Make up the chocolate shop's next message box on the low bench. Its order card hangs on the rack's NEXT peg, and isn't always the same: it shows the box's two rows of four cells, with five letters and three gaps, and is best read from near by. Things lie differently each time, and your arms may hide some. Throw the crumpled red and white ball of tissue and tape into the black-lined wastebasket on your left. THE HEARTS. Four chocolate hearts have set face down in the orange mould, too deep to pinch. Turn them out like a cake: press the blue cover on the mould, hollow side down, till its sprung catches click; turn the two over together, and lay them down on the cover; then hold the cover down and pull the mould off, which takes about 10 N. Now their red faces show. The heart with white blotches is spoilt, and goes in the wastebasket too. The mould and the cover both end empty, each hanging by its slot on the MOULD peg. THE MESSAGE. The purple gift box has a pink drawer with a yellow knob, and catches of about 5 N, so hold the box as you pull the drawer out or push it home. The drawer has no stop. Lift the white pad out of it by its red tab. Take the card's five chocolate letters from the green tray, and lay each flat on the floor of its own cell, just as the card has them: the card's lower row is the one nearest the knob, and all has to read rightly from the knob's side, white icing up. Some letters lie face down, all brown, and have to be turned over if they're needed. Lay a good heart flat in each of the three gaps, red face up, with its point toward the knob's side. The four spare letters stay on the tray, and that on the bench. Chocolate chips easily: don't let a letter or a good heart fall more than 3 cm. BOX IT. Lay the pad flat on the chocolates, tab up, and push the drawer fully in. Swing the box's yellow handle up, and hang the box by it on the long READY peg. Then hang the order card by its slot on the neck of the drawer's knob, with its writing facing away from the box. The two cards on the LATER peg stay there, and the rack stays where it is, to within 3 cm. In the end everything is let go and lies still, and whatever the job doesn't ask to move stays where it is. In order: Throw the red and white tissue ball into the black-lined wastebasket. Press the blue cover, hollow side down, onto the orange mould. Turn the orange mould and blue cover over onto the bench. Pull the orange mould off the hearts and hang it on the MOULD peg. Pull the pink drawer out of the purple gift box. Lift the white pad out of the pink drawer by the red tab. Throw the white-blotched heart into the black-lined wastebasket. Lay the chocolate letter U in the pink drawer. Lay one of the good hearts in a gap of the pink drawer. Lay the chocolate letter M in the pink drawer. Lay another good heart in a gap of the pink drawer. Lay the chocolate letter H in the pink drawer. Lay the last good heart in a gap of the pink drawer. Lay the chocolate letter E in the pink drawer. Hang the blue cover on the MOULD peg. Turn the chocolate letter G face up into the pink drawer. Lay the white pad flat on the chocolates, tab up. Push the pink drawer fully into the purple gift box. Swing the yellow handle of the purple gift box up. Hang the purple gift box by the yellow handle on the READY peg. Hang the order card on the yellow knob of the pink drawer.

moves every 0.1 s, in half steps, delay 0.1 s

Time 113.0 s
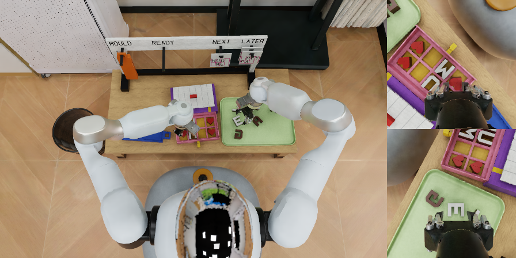C573 R556832363484598492457500590061e606698314 L485832346500600502434501425033e408724311

R491524495 L498516499
R496520500 L498512499
R499518502 L498510499
R499516502 L498508499
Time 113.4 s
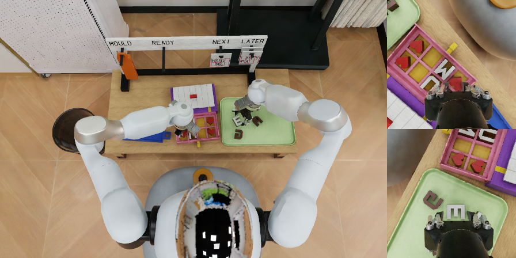C573 R555836363485598492457500590061e605701315 L485834346500600502434501424033e409725311

R500516500 L498508499
R500512500 L500510500
R500508500 L498514499
R499504502502500501476 L498510499
